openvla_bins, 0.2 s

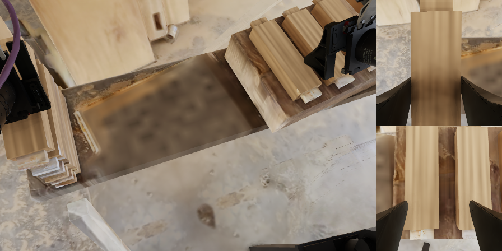R 276 -150 594, -41 -46 79, 89 -39 23, 83. L -278 -56 476, -30 -48 83, 94 -29 18, 61. Camera 660, 9 -38 -92

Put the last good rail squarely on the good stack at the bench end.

128 128 128 128 128 128 244 127 130 140 119 128 127 135
